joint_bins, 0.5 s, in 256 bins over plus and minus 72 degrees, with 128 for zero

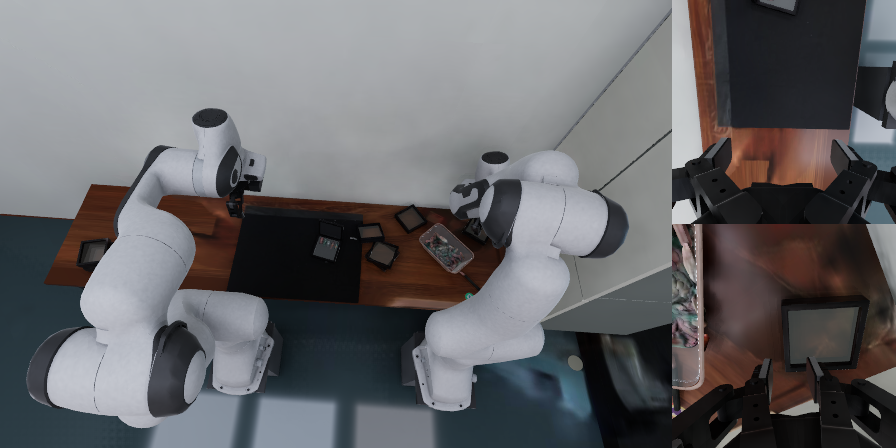R joints 3 10 -18 -143 -19 146 -100, 423 -454 80, -15 -21 -97, 84 -54 -1, 30. L joints 0 -41 -1 -154 1 113 44, 330 309 311, 1 2 -100, -100 0 -1, 85. Camera -178 17 1156, 47 3 -88, 7 -100 1

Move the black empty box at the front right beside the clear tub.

126 128 130 128 127 128 129 90 128 128 128 128 128 128 128 255
